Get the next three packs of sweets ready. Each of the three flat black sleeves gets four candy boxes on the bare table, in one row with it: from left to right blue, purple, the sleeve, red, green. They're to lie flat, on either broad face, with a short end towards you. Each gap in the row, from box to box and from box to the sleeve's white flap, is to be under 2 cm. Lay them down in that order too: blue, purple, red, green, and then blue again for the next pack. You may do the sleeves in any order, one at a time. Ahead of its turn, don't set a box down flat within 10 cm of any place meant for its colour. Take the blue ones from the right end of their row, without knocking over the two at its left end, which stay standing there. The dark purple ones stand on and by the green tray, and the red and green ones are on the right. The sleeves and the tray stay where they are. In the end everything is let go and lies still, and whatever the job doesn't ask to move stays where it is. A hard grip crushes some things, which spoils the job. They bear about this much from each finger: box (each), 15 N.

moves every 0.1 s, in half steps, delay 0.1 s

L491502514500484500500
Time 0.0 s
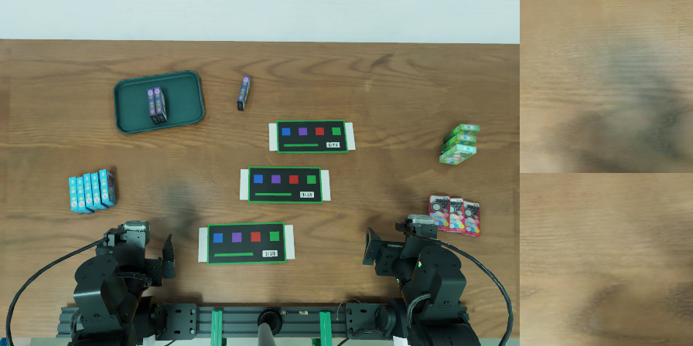C571 R576676277504565576600500495091 L448672273500563578600506496090

L483502528500468500500
L468504537499450498500
L448504537500432500500
L441502535501428502500
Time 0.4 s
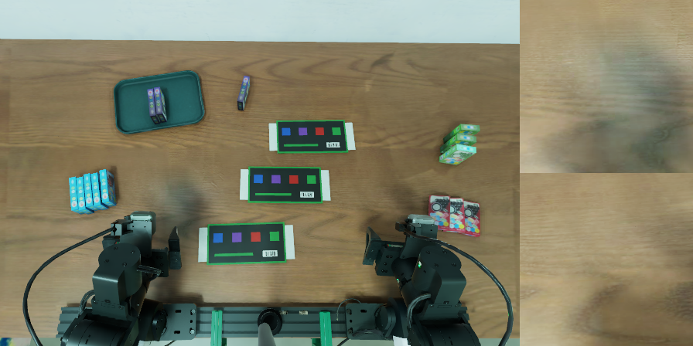C571 R576676277504565576600500495091 L449673277495564576600505502090

L447500533504430502500
L450496533506432501500
L454486535510434500500
L459476539513436500500
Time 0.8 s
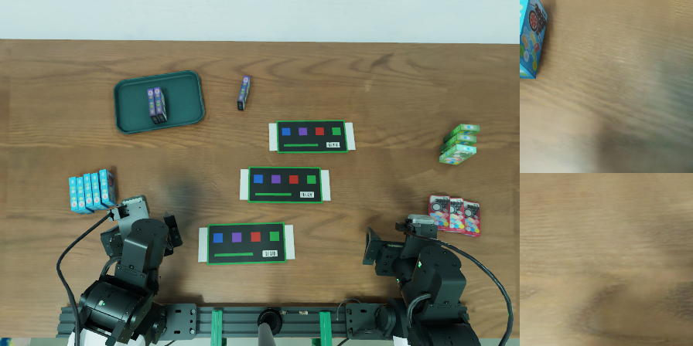C571 R576676277504565576600500495091 L443677282470568567594509533090

L467464545517438500500
L470462550520440500500
L470464550523440500500
L472466549523440500500
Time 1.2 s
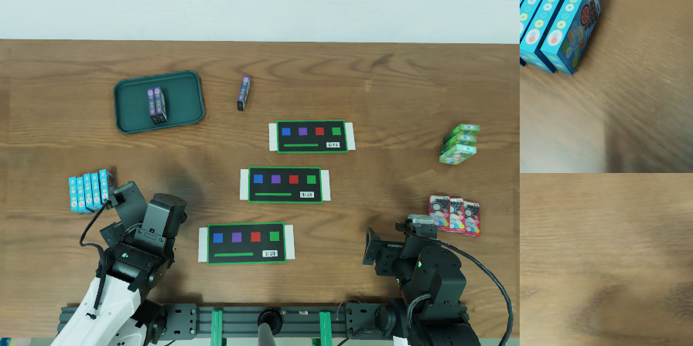C571 R576676277504565576600500495091 L438679286450569552580514558090

L473466550523440500500
L470468550520440500500
L469472548518440501500
L469474548520442503500
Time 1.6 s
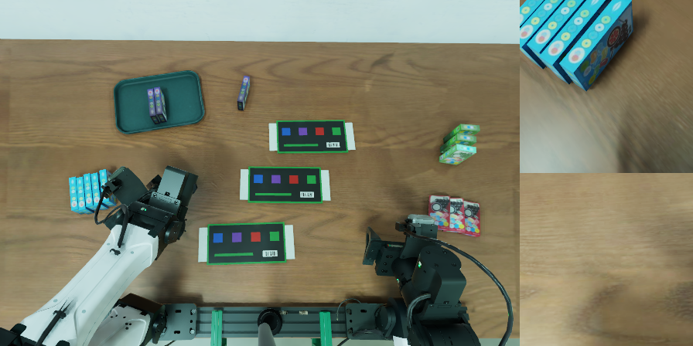C571 R576676277504565576600500495091 L434678292437568537561514578090

L472478549520442503500
L472480549518444504500
L471480552518444504500
L471482552519444506500
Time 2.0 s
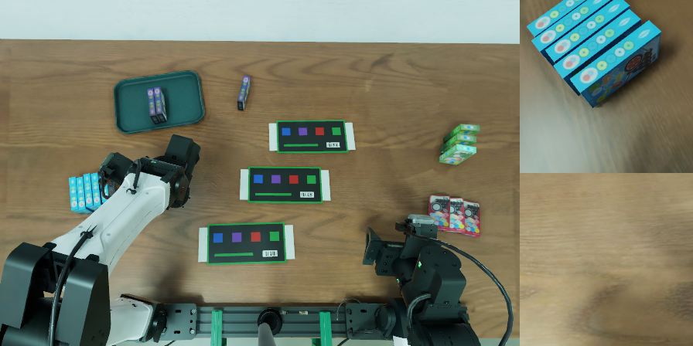C571 R576676277504565576600500495091 L430677298428567517536515592090

L473486553519446506500
L480488540521462504500
L481492534518464504500
L480492527514464505500
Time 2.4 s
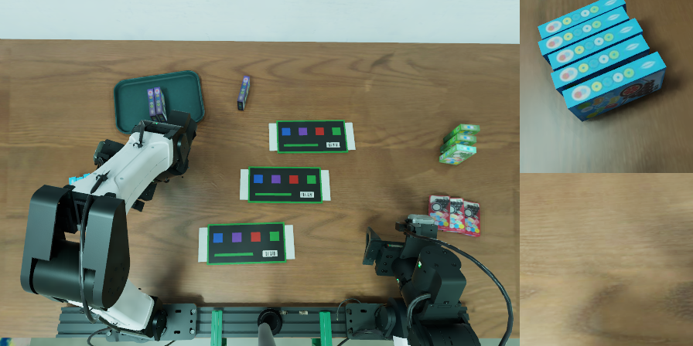C571 R576676277504565576600500495091 L427677303424565500512513598090

L480498530512464503500
L484504522511468502500
L486506515511472502500
L488508511508474501500
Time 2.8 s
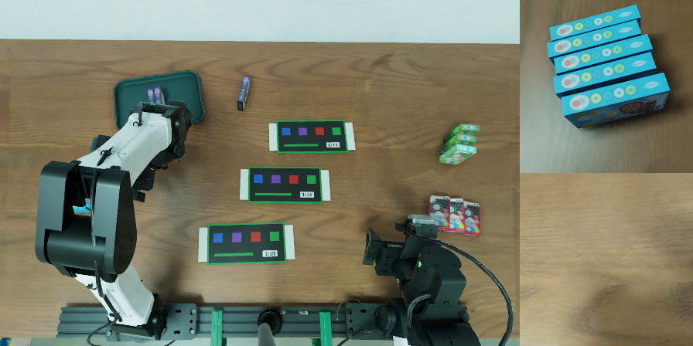C571 R576676277504565576600500495091 L425678305424564488495512599090

L487510510508474501500
L490508510507478500500
L492504509507484500500
L494500509506492501500
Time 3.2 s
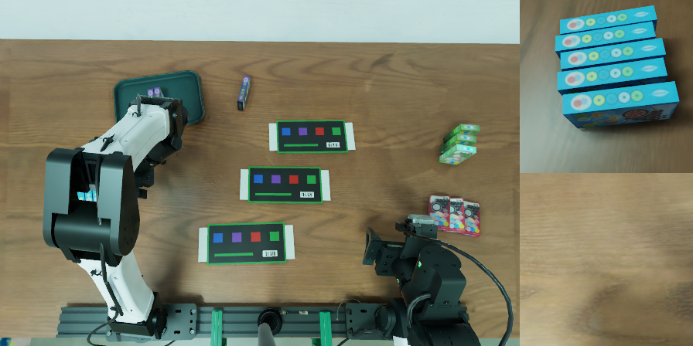C571 R576676277504565576600500495091 L423680305426564481484511598090

L497496510506496501500
L496496508
L496496508
L496496508
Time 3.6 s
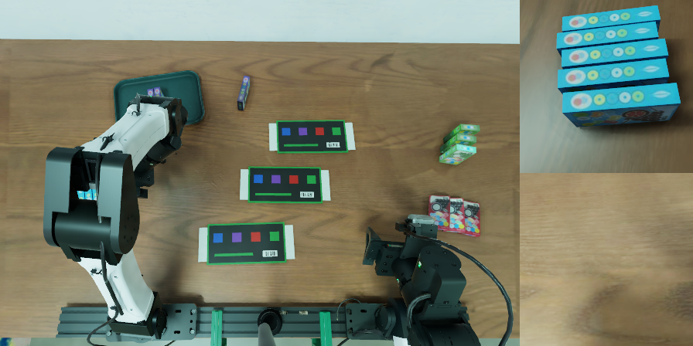C571 R576676277504565576600500495091 L423680305426564480482509598090

L497496510
L496498505
hold
hold
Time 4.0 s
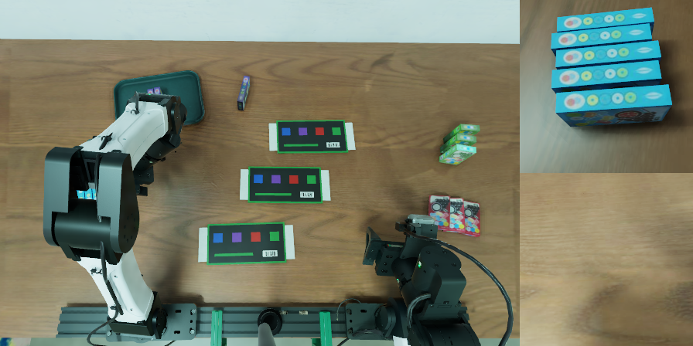C571 R576676277504565576600500495091 L423679307426565481481508598090

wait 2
L493522500507498502500
L487540500512496503500
L487540492510496503500
L486540481504498505500
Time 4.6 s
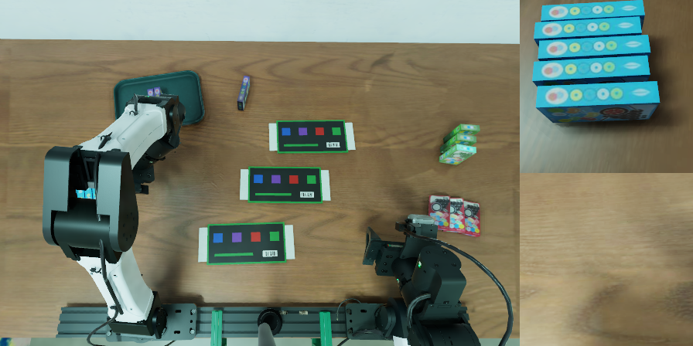C571 R576676277504565576600500495091 L422683308427566483479502598090

L488538487506498505500
L486538485505498506500
L489528486502498506500
L489524486
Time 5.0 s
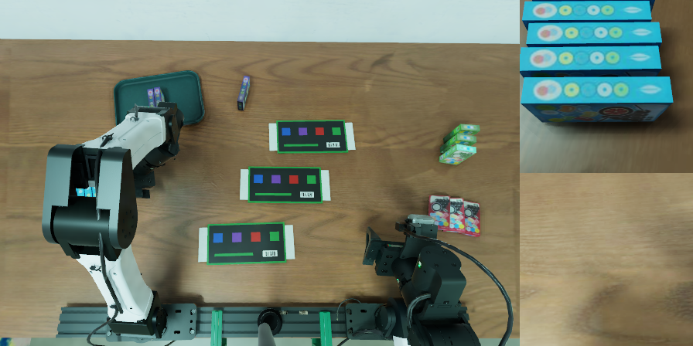C571 R576676277504565576600500495091 L420688308426566485478497597090

L490522487
L489522486
L491522484
L492522486
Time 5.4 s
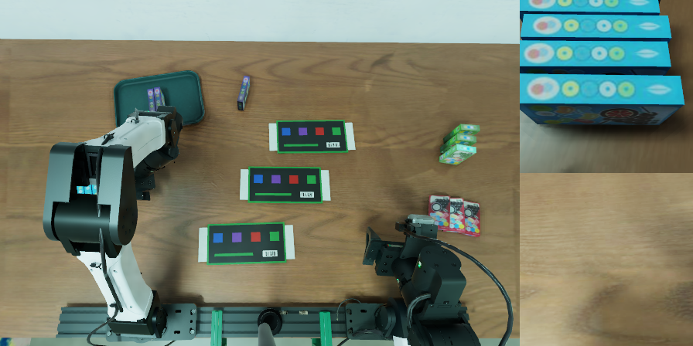C571 R576676277504565576600500495091 L419691307426566485477496597090

L490522487
L492518486
L495512486
L496506488
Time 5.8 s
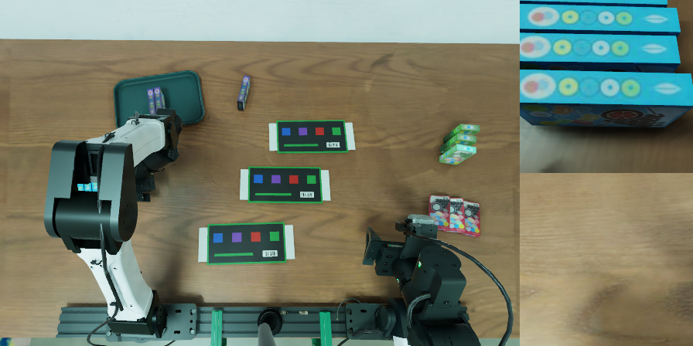C571 R576676277504565576600500495091 L419694307426566485476495597090

L497506490
L497506490
L497506490
L497504492
L498502494
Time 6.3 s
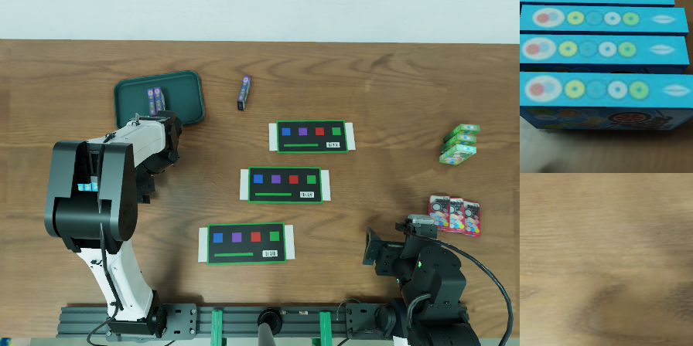C571 R576676277504565576600500495091 L418694306425565485476496597090

hold
hold
hold
hold
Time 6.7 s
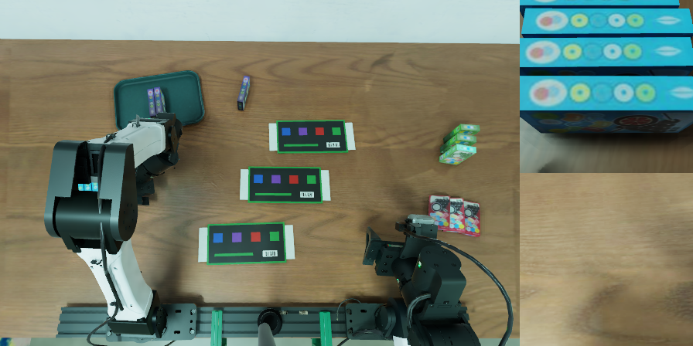C571 R576676277504565576600500495091 L418695305425564484477497597090

L493498500
L487498500
L480496497498498501500
L479494496
L482494499497498500500
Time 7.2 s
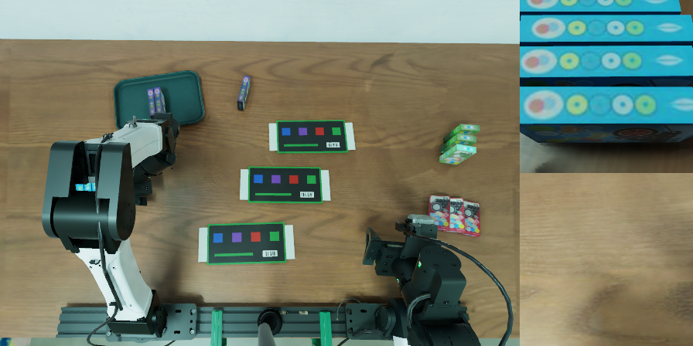C571 R576676277504565576600500495091 L416695305425564484477498597090

L483494498
L483494498497500500500
L484494499
L488494501
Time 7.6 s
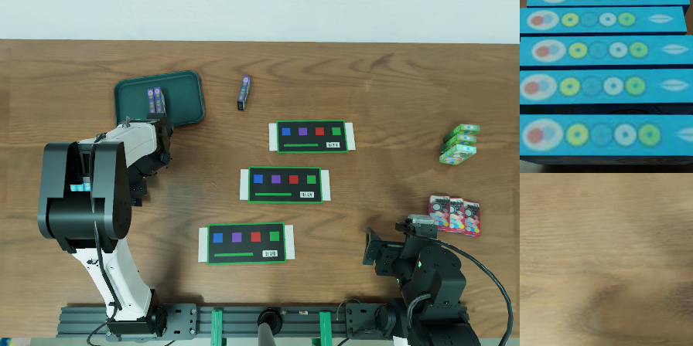C571 R576676277504565576600500495091 L414695304425564482476500597090

L493494500
L496494501
L498494501
L498494501
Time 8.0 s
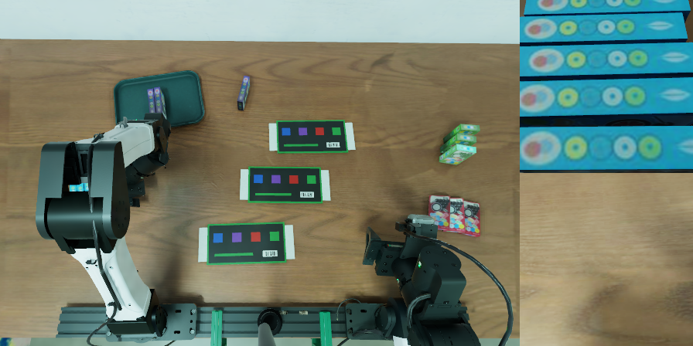C571 R576676277504565576600500495091 L413695304425564481477501597090

L498494501
L498494501
L498494501
L500494503
L500494503
L500494503
L500494503
L500494503
L500496503
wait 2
